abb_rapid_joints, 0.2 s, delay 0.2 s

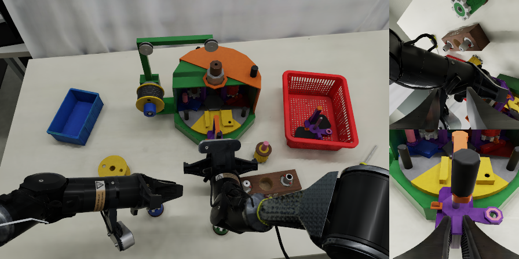R joints 62 114 -45 79 -48 -29, 315 -37 75, 85 5 -53, 4 -100 -3, 9. L joints -20 74 -21 88 -46 75, 181 61 169, 21 -86 -47, 47 51 -72, 21. Camera -6 8 716, 51 1 -86, -1 -100 -2
T_ROB_R: MoveAbsJ [62.4,114.3,-45.3,79.1,-48.2,-29.1], vmax, fine, tool0;
T_ROB_R: g_MoveTo 8.8;
T_ROB_L: MoveAbsJ [-19.6,74.1,-21.4,87.6,-46.0,74.6], vmax, fine, tool0;
T_ROB_L: g_MoveTo 21.4;

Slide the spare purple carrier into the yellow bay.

T_ROB_R: MoveAbsJ [61.7,116.5,-46.0,77.8,-50.2,-28.6], vmax, fine, tool0;
T_ROB_R: g_MoveTo 0.0;
T_ROB_L: g_MoveTo 22.5;
